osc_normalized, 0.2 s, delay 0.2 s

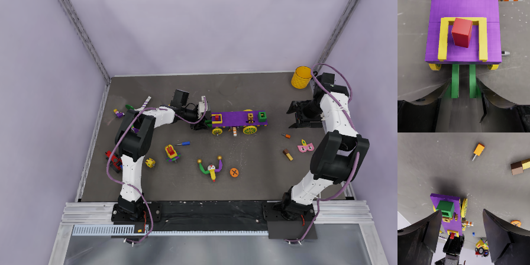R 345 -348 146, 22 3 -98, -98 -1 -22, 62. L 403 10 32, 5 -87 -49, -100 -6 0, 31. Camera -162 12 954, 49 4 -87, 0 -100 -4

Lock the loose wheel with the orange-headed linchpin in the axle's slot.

[-0.004, -0.079, -0.112, 0.072, 0.037, -0.131, -0.38, 0.000, 0.000, 0.000, 0.000, 0.000, 0.000, 1.00]
